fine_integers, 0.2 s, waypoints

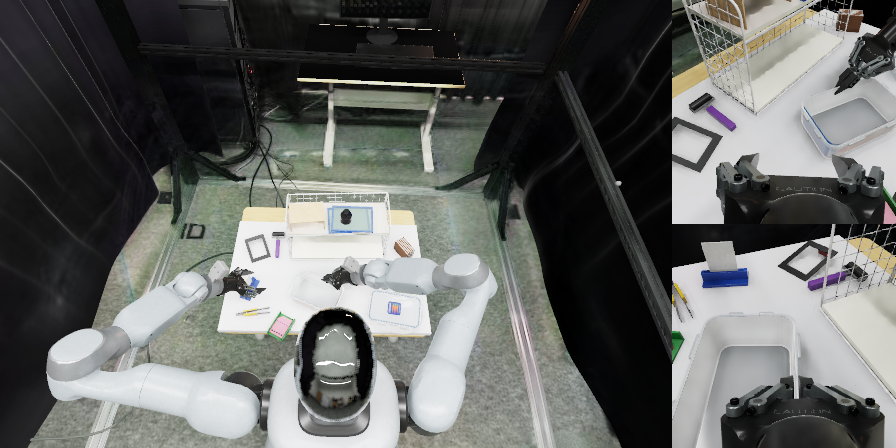R 525 48 54, 28 65 -71, 92 -39 1, 6. L 460 275 161, 44 -53 -72, -76 -65 0, 82. Camera -140 5 1406, 57 0 -82, 1 -100 1
52511,4839,5414,-21396,-14295,-8860,641,46015,27517,16126,24109,-11197,9641,8210

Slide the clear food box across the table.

51263,477,5406,-24042,-11119,-9805,0,46032,27511,16097,24109,-11198,9630,8268
